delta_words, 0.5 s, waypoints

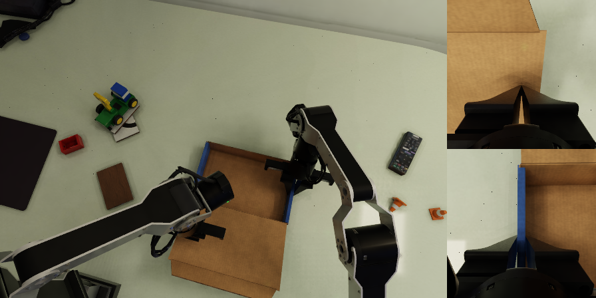R 170 742 157, -9 90 -42, -97 2 25, 8. L -85 673 54, -3 99 -10, -97 -1 26, 0. Camera 771, -1 94 35, 100 1 0

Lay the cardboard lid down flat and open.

R left 1 down 2 away 3 tipaway 0 open 15 L left 18 down 2 away 2 tipaway 6 tipright 1 open 20
